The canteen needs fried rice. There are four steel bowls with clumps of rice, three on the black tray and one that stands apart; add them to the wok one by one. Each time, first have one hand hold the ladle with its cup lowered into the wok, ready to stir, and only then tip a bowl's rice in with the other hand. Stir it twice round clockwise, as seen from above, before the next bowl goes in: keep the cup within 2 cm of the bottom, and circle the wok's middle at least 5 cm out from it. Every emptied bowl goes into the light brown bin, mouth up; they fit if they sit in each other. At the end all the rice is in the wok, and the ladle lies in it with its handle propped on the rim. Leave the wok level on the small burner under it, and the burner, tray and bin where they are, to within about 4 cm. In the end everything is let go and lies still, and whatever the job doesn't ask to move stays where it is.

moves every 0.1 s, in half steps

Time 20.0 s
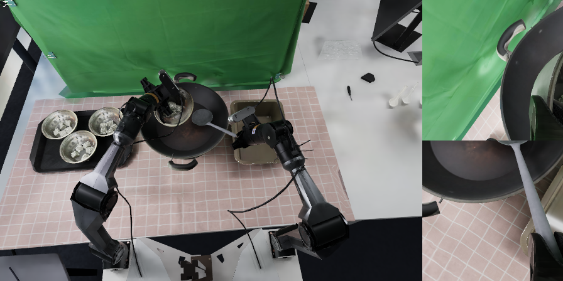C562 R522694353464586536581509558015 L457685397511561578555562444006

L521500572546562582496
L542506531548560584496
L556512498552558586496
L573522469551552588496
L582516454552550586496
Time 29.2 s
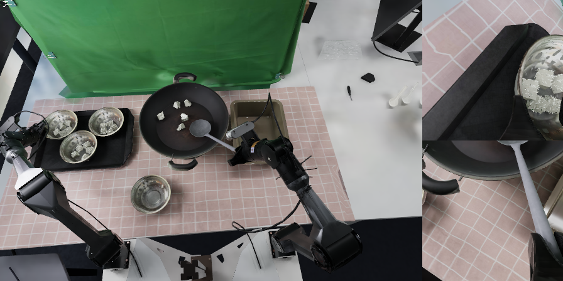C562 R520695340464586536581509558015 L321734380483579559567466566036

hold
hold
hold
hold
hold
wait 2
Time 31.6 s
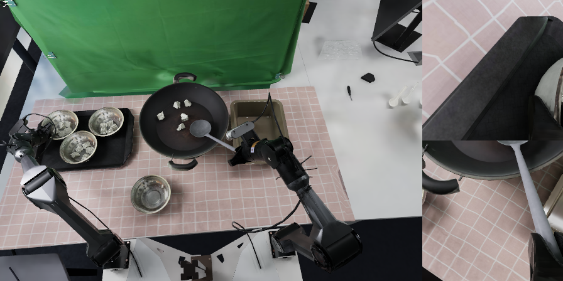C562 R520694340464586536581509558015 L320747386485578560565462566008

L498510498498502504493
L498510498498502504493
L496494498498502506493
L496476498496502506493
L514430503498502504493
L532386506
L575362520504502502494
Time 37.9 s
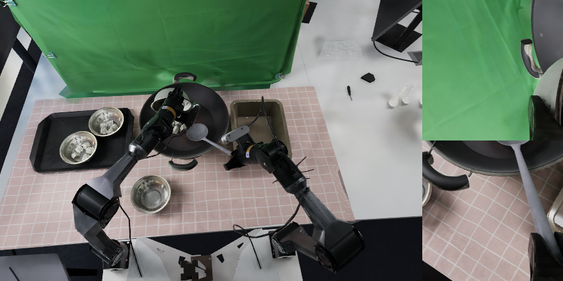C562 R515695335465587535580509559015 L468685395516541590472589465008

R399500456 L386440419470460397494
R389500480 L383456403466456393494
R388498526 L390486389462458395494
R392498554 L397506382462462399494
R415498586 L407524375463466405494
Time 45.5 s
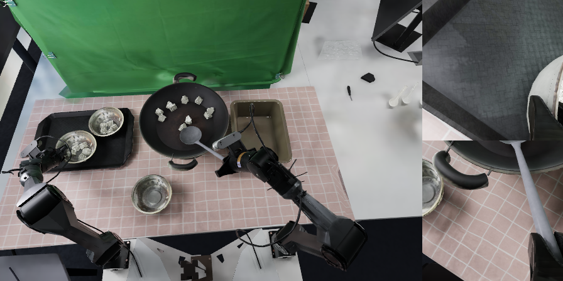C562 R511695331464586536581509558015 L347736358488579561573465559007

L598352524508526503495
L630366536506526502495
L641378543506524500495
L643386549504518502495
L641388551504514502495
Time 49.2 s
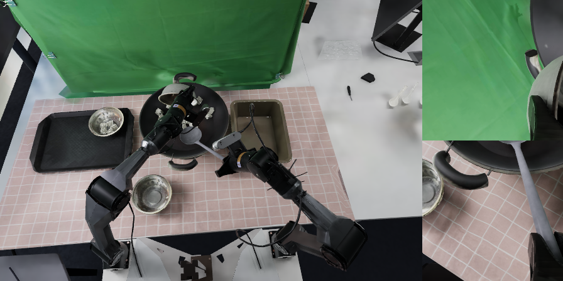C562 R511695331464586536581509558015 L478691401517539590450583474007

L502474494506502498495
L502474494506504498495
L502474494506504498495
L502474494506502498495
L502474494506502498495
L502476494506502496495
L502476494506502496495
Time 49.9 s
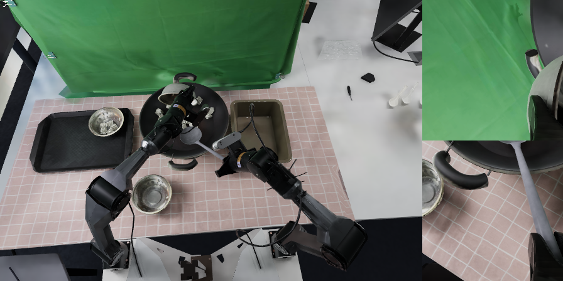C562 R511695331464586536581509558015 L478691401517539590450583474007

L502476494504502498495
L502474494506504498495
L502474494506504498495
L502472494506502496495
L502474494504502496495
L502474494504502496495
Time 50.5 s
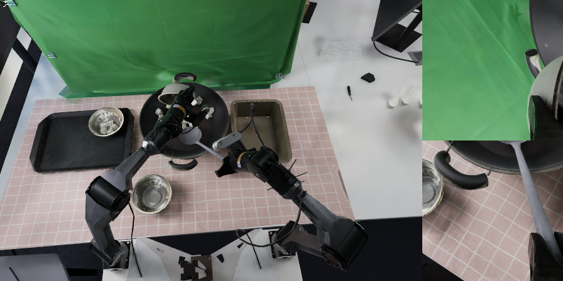C562 R511695331464586536581509558015 L478691401517539590449582474007

R486502497 L485462481499498484495
R471502492 L466448467494494471495
R432502501 L432428445482484448495
R401500512 L403414428473478434495
R392502546 L385422409466470421495
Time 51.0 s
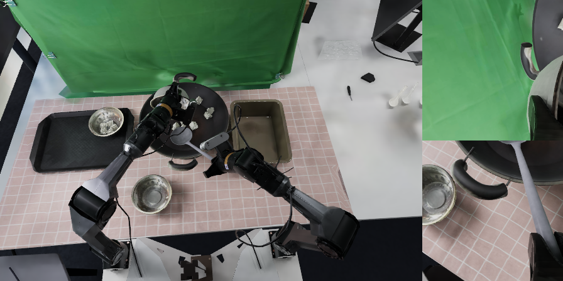C562 R500694331464586536580509559015 L467681393520544587477589461007

R398502570 L382436395460468415495
R428502597 L389470381456466414495
R455502615 L397496372454464414495
R499504620 L406522366454464418495
R529506619 L414538365454462420495
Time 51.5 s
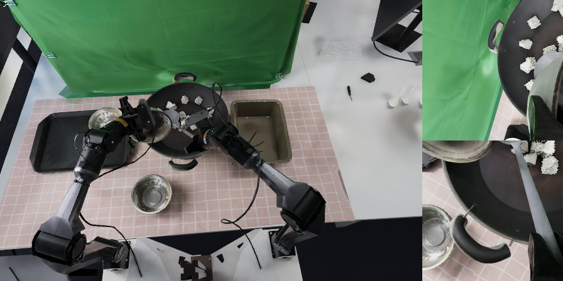C562 R488694352464585538581509558015 L443679368527557578538568437007

R567508597 L424550366454462424495
R592510577494498498490 L430558366453460426495
R611512539494498496490 L438566367453454428495
R620514509494498498490 L446572367451446428495
R615516463492498497490 L464582373448434426495
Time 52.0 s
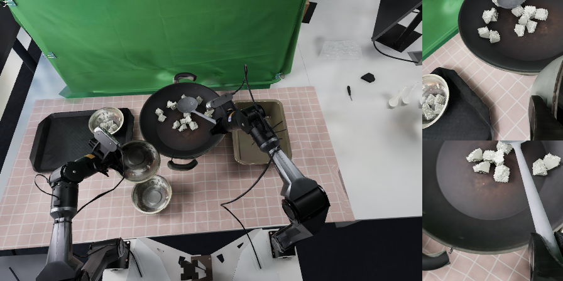C562 R508694365464585539581508558015 L427694340532567567582516445007

R607516434492498497490 L477590378446426424495
R580516404494498500490 L500602394448416426495
R555514384494498500490 L515612407449410428495
R514510375494498500490 L517630433460424443495
R484510374494498502490 L507644456473440460495
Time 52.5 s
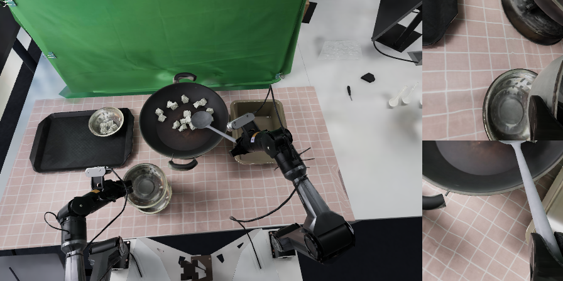C562 R520694345464585538581508559015 L428718319530575558593462501007

R446510390494500500490 L499634482487466481495
R427510408494502500490 L496620496499482492495
R406508445494504498490 L496578506504490498495
R394508474496504498490 L497550508506496500495
R390504520 L497520508504496500519
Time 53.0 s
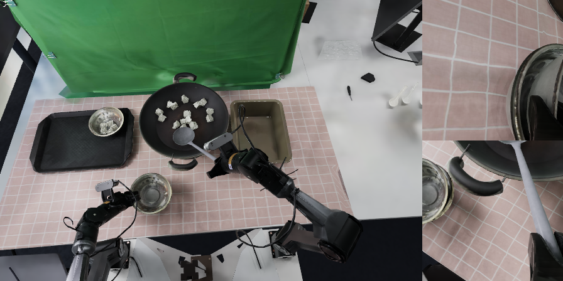C562 R502694330464586536580509559015 L428738317528576559590457512009

R392504550 L498504506504498500519
R415502584 L496484500502498500515
R436502603 L497470492
R477502617 L469444514500496500506
R507504623 L445428534498494500505
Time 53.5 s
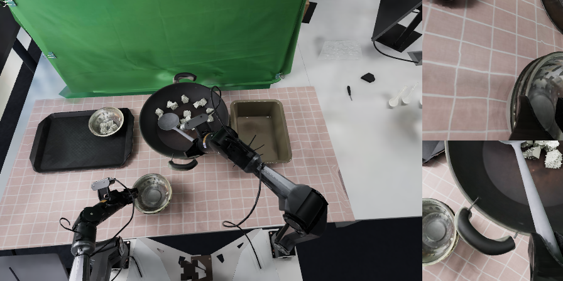C562 R488694349465586537581508558015 L425733319526575561589457515030

R548506608 L414440576500492504505
R575508592 L398464607500490506500
R602510558 L388484626500486506500
R614512531494498498490 L381490637502482506500
R617514487494498500490 L379496643502480506500
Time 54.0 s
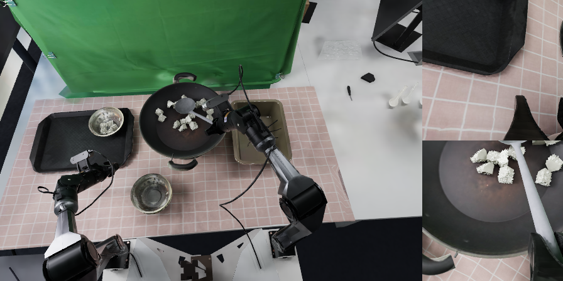C562 R505695365465586538582508557015 L404727342520578560588460523033

R614512455494496500490 L379500643502482506500
R590508419496496500490 L379506643502482506500
R570508399 L381510643502480506500
R535510382 L381518639500480506500
R505510376 L383522638500480506500
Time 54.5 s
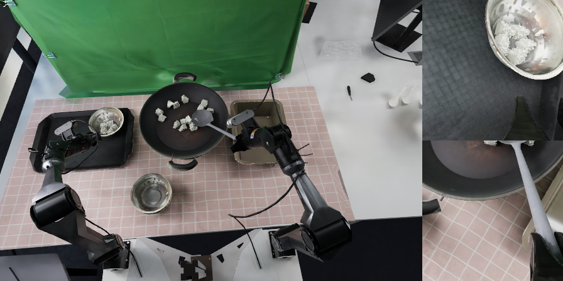C562 R521694348465586538581507558015 L380731373510578562586463534033

R465508383 L403520611500484506500
R440508393494502502490 L423514588500486504500
R417508425494504500490 L454506549500492504500
R405506453496504500490 L476498520
R415504485 L492496503
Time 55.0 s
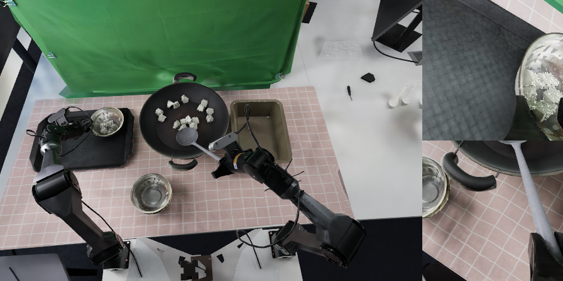C562 R506694330464586536580509559015 L368734387504579561585465540033

R425500506 L498494500
R451500512 L498494500
R473500512 L498494498
R487502507 L498494498
R494502506 L498496498
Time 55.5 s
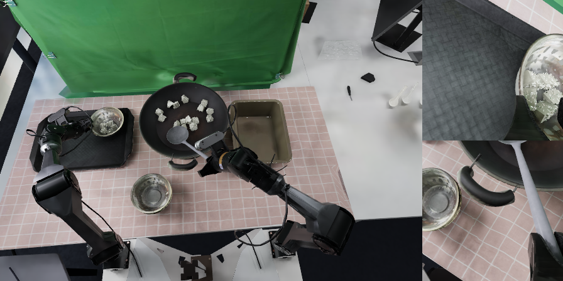C562 R498694331464586536581509558015 L368734387504579562585465540033

R498504504 L498496498
R498506504 L500494498
R498506504 L500494498
R498506504 L498496498
R498506504 L498496498
R498506504 L498496498
R498506504 L500494498
R500504502 L500494498
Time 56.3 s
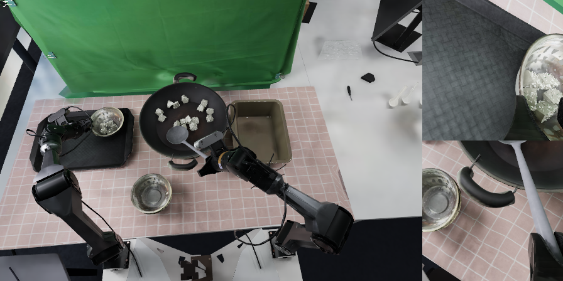C562 R498694331464586536581509558015 L367734387504579561585465540033

L500496498
L500496498
L500494500
L500494498
L500494498
L498496498
L498494498
L500494500
L500496500
L500496498
L500496498
L500496498
L500496498
L500496498
L500496498
L501522516
L501550534
L501574544
L502586548
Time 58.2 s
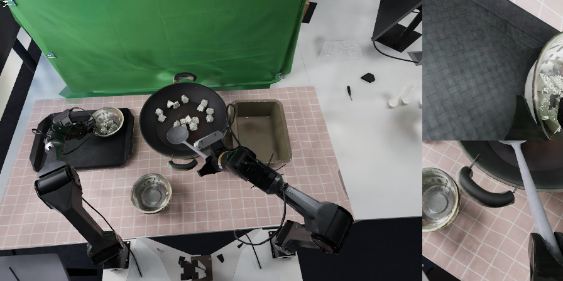C562 R498694331465586536581509558015 L368743391505580560585465540033

L501554536504498500488
L498522522506498502488
L497498514506498502494
L495492510
L497494508
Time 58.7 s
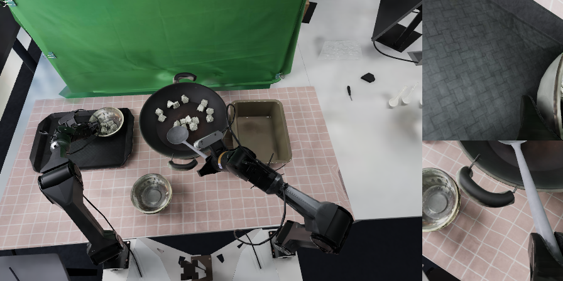C562 R498694331465586536581509558015 L368749394505580560584464540022

L497494508
L497494508504498502479
L497494508504498502479
L497494508504498502493
L494506502500500504495
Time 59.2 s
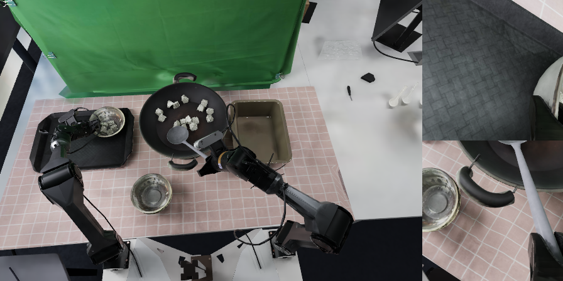C562 R498694331465586536581509558015 L369747395505578562584463540006

L492512499
L492512499
L492496499
L492478499
L502434500
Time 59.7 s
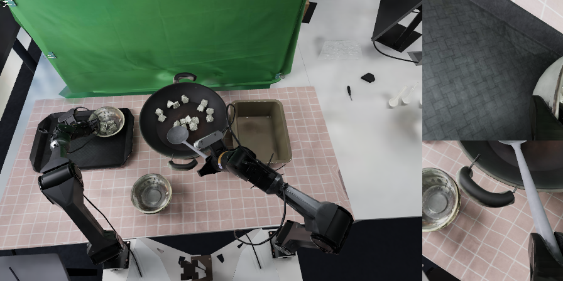C562 R498694331465586536581509558015 L369746395504579561584464540006

L514390503502502504496
L545352509508504503496
L577336516514506503496
L603342518516508503496
L615350517516510505496
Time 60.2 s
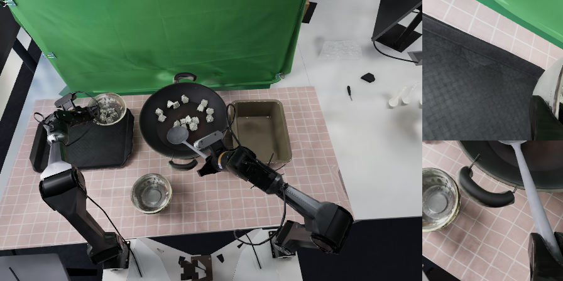C562 R498694331465586536581509558015 L380719397505577564587465535006

L617358515517512507496
L617360515519512510496
L629374522520528526496
L640388527523542540496
L650410534524558558496
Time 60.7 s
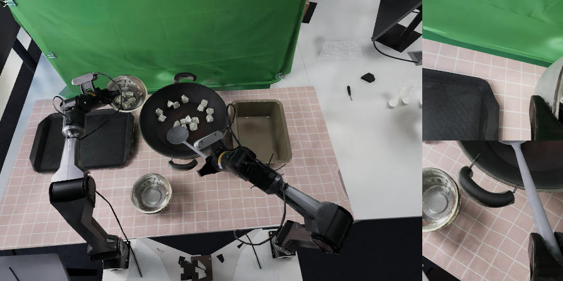C562 R498694331465586536581509558015 L407696402507570571596477513006

L652426536525568570496
L646440537524572578496
L641456539524572582496
L634466534524572584496
L630470530526570584496
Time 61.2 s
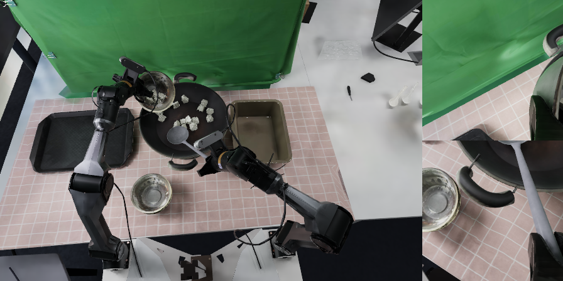C562 R498694331465586536581509558015 L437687410511563577587531462006

L625474522530570585496
L621476513532568585496
L614480501536566585496
L611480494540564585496
L604484482546562586496
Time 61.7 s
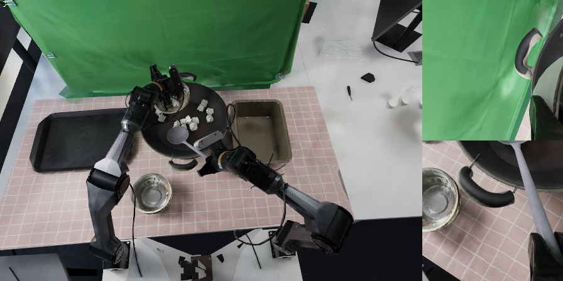C562 R498694331465586536581509558015 L461687410514557581528576442006

L597492469548560586496
L591492459550556586496
L588488453552554584496
L573484457547544570496
L561482465540536555496
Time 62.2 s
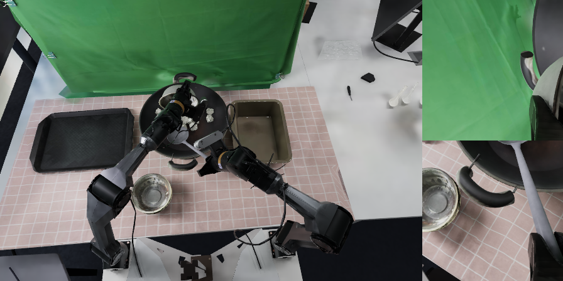C562 R498694331465586536581509558015 L477691402517543589460585466006

L538478481526522530496
L521478490515512511496
L510478495508508501496
L508480495506506498496
L510482495504506498496
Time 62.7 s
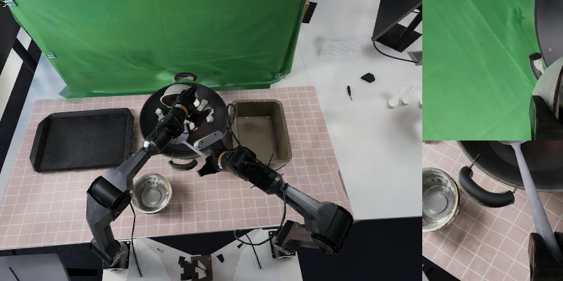C562 R498694331465586536581509558015 L480690401519539590450583475006

L508484497504504498496
L508484497504504498496
L508484497504504496496
L508484497504504496496
L508484497504504496496
L508484497504504496496
L508484495504504496496
L508484495504504496496
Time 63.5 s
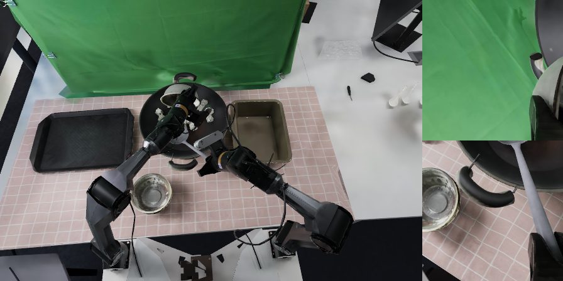C562 R498694331465586536581509558015 L480689401519538590450583476006

L506486496
L506488496
L506488496
L506488496
L506490496
L506488496
L506488496
L506488496
L506488496
L506488496
L506490496
L504490496
L504492498
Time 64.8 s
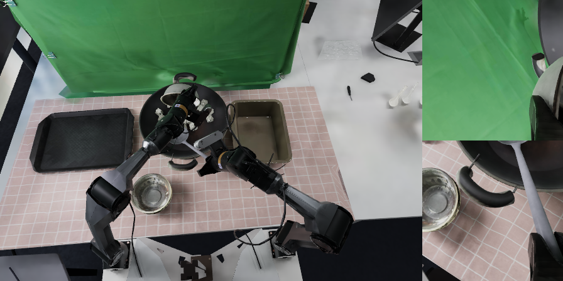C562 R498694331465586536581509558015 L481689401520537591450583476006

L504492498
L504492498
R487502507 L486476495499502492496
R475504514 L467460491495504484496
R452504545 L431428487488506467496
R434500571 L401406484485506457496
R448498598 L384406465476502444496
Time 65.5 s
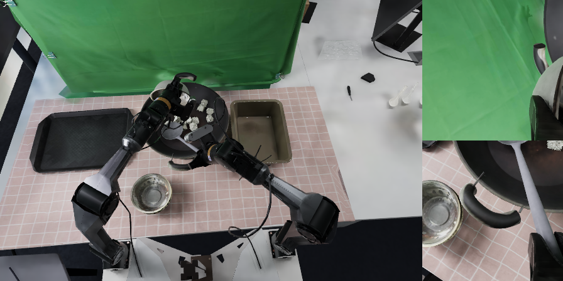C562 R490695339465587536581508558015 L468678399528540587465589470005

R471498614 L380414447469500435496
R513500615 L388454413455492428496
R542500610 L398492390447488428496
R576502586 L413532375441480431496
R597502566 L424556368439476435496
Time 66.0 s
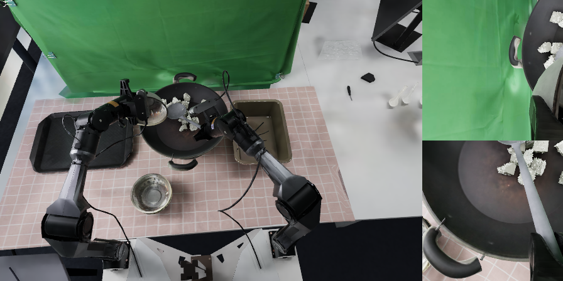C562 R495695362465586537581508558015 L443672380538550578512581442005

R612504527 L432568366441470437496
R621506495 L438574365440466439496
R612504452 L444576365440460441496
R600504427 L448580366440456441496
R568506401 L456584366438444439496
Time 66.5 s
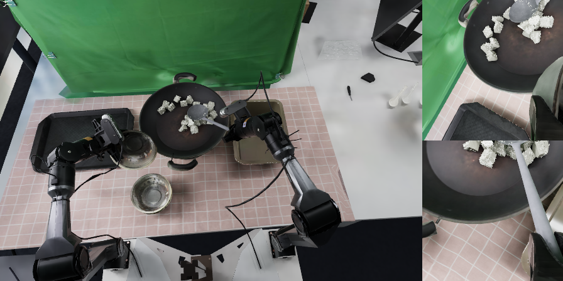C562 R518695358465586536581508558015 L428688351539564566557540428006

R543506385 L462586365437436437496
R503504380 L479586376437422433496
R471504379 L495586385439414429496
R438502397 L513590405445406430496
R418502416 L524594418449402430496
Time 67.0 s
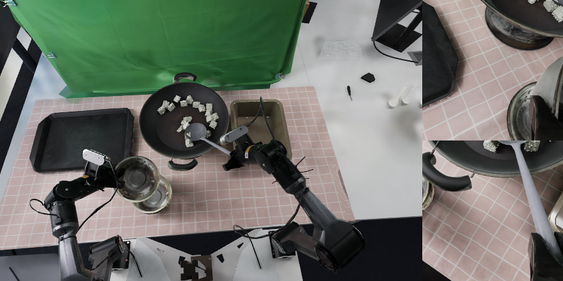C562 R514695335464586536580508560015 L425706326533573559594481470006

R399502454 L523618440460412443496
R389500483 L515638457469426454496
R388496528 L506638480484454473496
R391496556 L500628496493476487496
R415496586 L500586506502490496496
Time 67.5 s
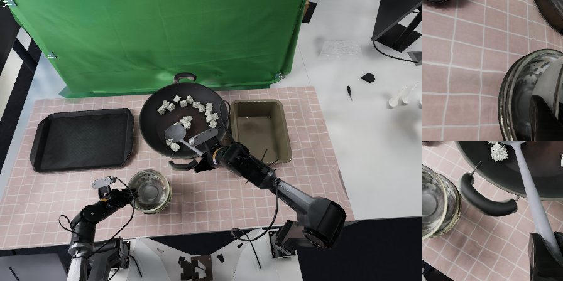C562 R493695336466587536581508558015 L428733317528576559590458512005

R440498606 L499554508
R481498617 L500524506502498498520
R513498619 L502508504500500496520
R550498602 L500490498498500496515
R576498586 L499482492
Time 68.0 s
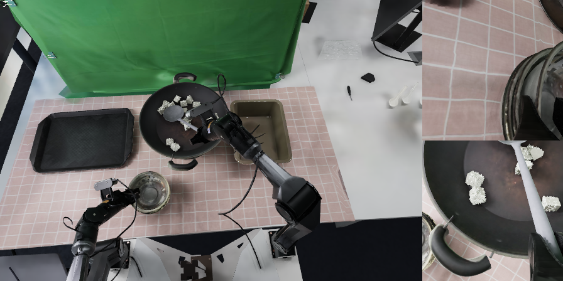C562 R493695359466586537582508557015 L427735319527574561590458512025

R600500552 L491444489500500502508
R612500527 L481412487506498506507
R614502483 L457392513520492526511
R612502452 L439390537531486544508
R588504419 L436414551530484548505
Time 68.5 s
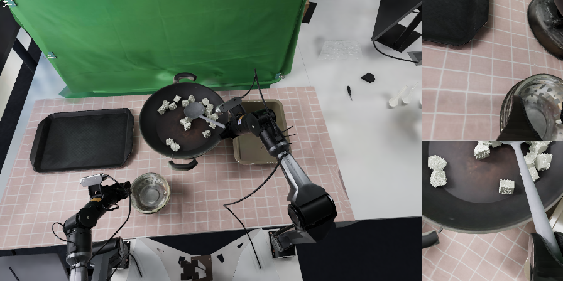C562 R515695361465586536581508559015 L420717321513569571595471511039

R570504399 L438432553529482546500
R533504384 L459462537518486529500
R503504378 L478482522509492513500
R463502387 L493494512504498504500
R436502397 L500500506
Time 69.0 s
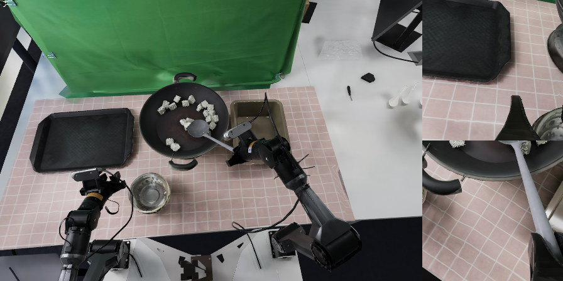C562 R517695338464586536580509560015 L413711326496562578598486516040

R411502427 L502500506
R397500454 L500500506
R392496496502506502490 L500502506
R390494528 L502500506
R412494543 L502502504
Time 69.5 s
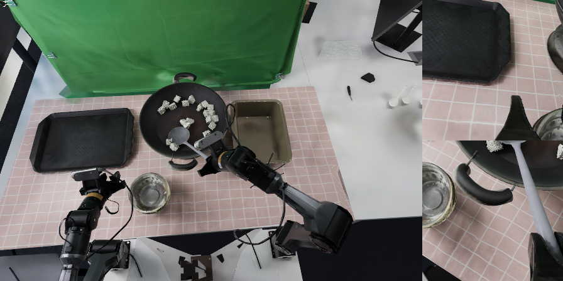C562 R497695333466587536581508558015 L413711326496562578598487515040

R434494547 L502502504
R461494533 L502502504
R478492522 L502502504
R491494511 L502502504
R497494508 L502502504
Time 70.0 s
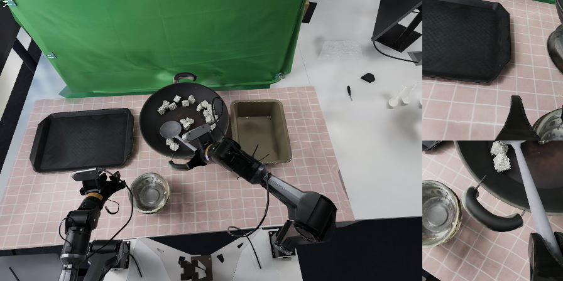C562 R490695337466587536581508558015 L413711326496562578598487515040

R500498504 L502502504
R500498504 L502502504
R500498504 L502502504
R500498504 L502502504
R500498504 L502502504
R500498504 L502502504
L502502504
L502502504
L502502504
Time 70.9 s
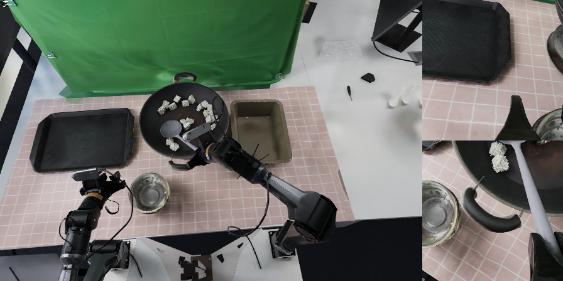C562 R490694338466587537581508558015 L413711326496562578598486516040

L502502504
L502502504
L502502504
L502502504
L502502504
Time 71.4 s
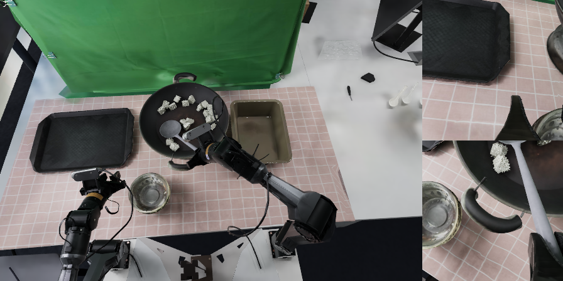C562 R490694338465586537581508558015 L413711326496562578598486516040

L502502504
L500502504
L500502504
L502502504
L502502504
L500502504
L502502504
L500502504
L500502504
R517514513504488504490 L500502504
R534528529507478509490 L500502504
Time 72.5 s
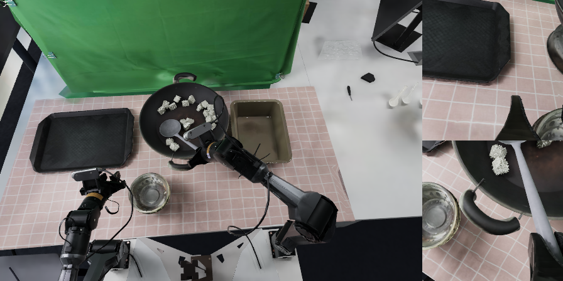C562 R491695340463585537579508560015 L413711326496562578598487515040

R559550545515462517490 L502502504
R568558549516454521490 L502502504
R549542536515464517490 L502502504
R542550527516466521490 L502502504
R542564523518468527490 L502502504
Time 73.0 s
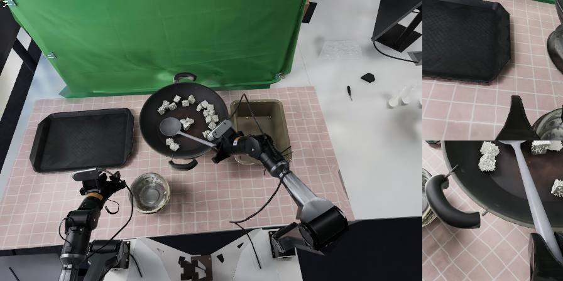C562 R503706350444576533561511579015 L413711326496562578598486515040

R533562513516476527490 L502502504
R516548499512486523490 L500502504
R500528494505494514526 L502502504
R495514492499496508526 L500502504
R495510490496498504520 L500502504
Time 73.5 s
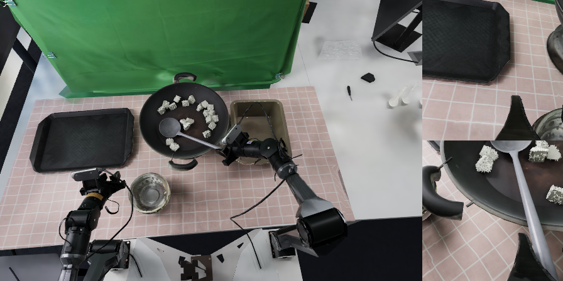C562 R506711353433565536553509584038 L413711326496562578598486515040

R497514484492498501500 L500502504
R497516482492496501500 L502502504
R497516482492496501500 L502502504
R497516482492496501500 L500502504
R504508476490496501500 L500502504
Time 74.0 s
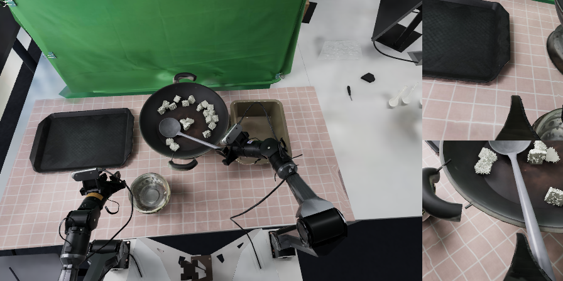C562 R507711353432564536554509584040 L413711326496562578598486515040

R512498473490496501500 L500502504
R518474451496486494500 L500502504
R521452429505476484500 L502502504
R489470409521450465500 L502502504
R457500400534432450500 L500502504
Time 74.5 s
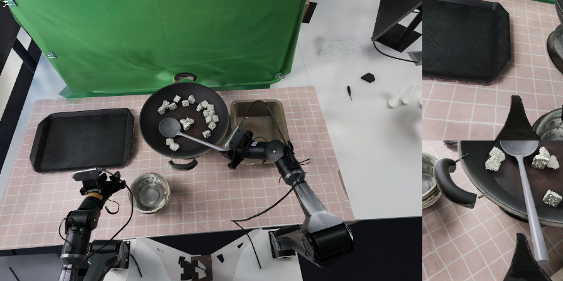C562 R508703346435567534542494591040 L413711326496562578598487515040

R430532396540418443500 L500502504
R421544402543412441500 L500502504
R415550411544410443500 L502502504
R412558415544410445500 L502502504
R404574416542408445505 L500502504
